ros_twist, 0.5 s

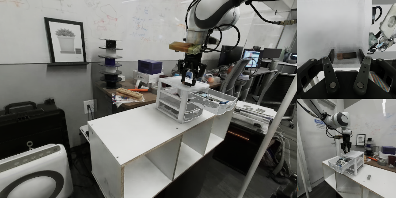R 665 -35 189, 0 0 -100, -100 3 0, 59. Camera 272 529 359, 71 -60 -38, -62 -78 8

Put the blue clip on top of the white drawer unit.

twist: {linear: {x: 0.001, y: 0.000, z: 0.031}, angular: {x: 0.01, y: -0.01, z: 0.00}}
gripper: {position: 0.058}
